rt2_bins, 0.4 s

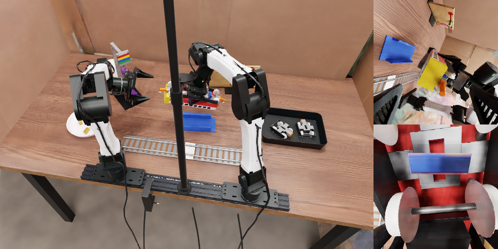R 333 23 168, 9 33 -94, 97 20 16, 68. L 303 193 214, 39 -87 -31, 37 -16 91, 89. Camera -472 -96 919, 65 11 -75, 17 -99 0

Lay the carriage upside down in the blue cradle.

0 125 123 126 114 134 122 178 125 127 128 136 113 120 0
